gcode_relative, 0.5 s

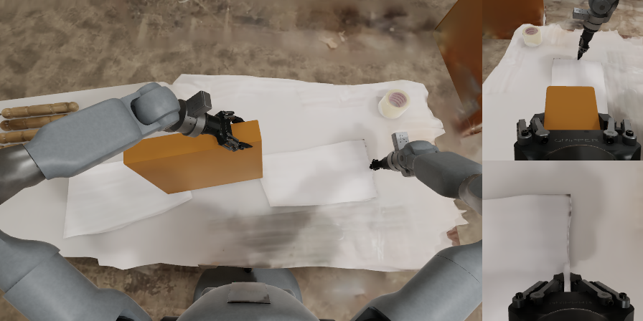R 506 -494 31, 21 3 -98, 11 -99 -1, 9. L 488 -1 367, 12 -69 -71, -98 -17 0, 68. Camera 140 3 1124, 34 2 -94, 1 -100 -2

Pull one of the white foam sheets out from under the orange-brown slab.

T1 G91 G1 X-0.1 Y-48.6 Z-2.3 A0.1 B0.0 C0.1 S0.0
T2 G91 G1 X0.2 Y-1.1 Z-2.9 A-0.3 B-0.2 C0.0 S27.0
